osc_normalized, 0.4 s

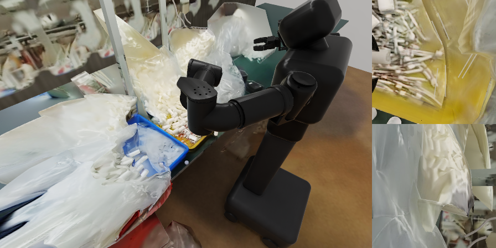R 370 -449 219, 90 34 -27, 35 -94 0, 94. L 325 186 61, 4 -17 -98, -96 -28 1, 29. Camera -10 805 765, 41 -56 -72, -81 -59 0

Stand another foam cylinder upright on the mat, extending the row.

[0.000, 0.000, 0.000, 0.000, 0.000, 0.000, -1.00, 0.038, 0.001, -0.017, 0.231, 0.065, -0.033, 0.34]
